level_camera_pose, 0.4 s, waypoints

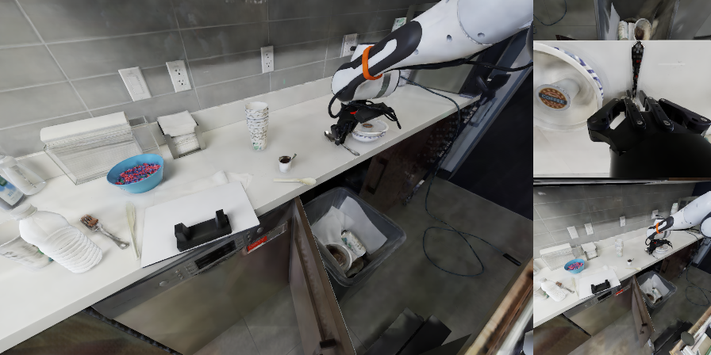R 285 432 722, -5 99 9, -85 0 -52, 26. Camera 451, -3 65 76, 100 5 0
R571608430495599509415500448026

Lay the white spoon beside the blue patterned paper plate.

R568596426496600509405499468026
